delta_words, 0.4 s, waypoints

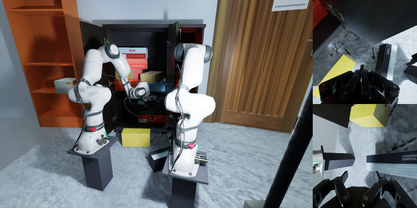R 79 636 1019, -69 72 -10, 68 69 25, 86. L -34 579 1261, 26 96 -5, 56 -20 -80, 1. Camera 921, 0 33 94, 100 -1 0

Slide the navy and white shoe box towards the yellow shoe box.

R right 34 down 53 near 18 tipaway 2 cw 4 tipleft 4 open 1 L right 33 down 68 near 32 tipnear 5 cw 9 tipright 4 close 1
